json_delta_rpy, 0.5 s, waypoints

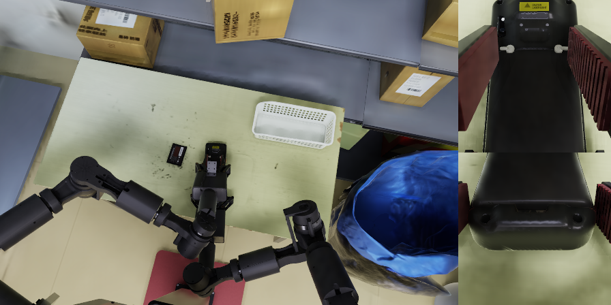R 416 -30 17, 91 14 -39, 15 -99 -1, 72. L 479 -19 57, 68 11 -73, 15 -99 -1, 43. Camera 149 -137 1238, 29 6 -95, 21 -98 0

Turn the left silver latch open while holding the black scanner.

{"right": {"position": {"x": 0.1, "y": -0.1, "z": 0.1}, "rotation": {"roll": 0.0, "pitch": 0.0, "yaw": -0.1}, "grip": 0.72}, "left": {"position": {"x": 0.4, "y": -3.0, "z": -10.6}, "rotation": {"roll": 0.2, "pitch": 0.4, "yaw": 0.0}, "grip": 0.52}}
